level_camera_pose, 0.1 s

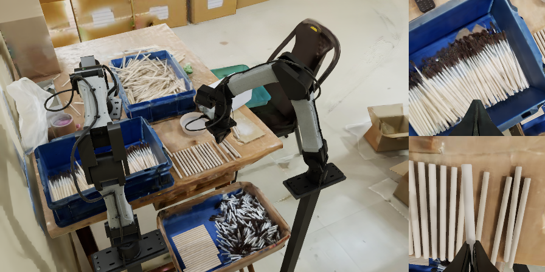R 52 919 1000, -8 100 3, 82 5 57, 5. L -293 710 857, 0 91 40, 100 0 -1, 0. Camera 981, 0 67 74, 100 0 0
R513730500492600503582505557005 L427677464500591540600500499000

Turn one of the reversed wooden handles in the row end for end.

R510733500493600504589505545000 L427677464500592540600500499000
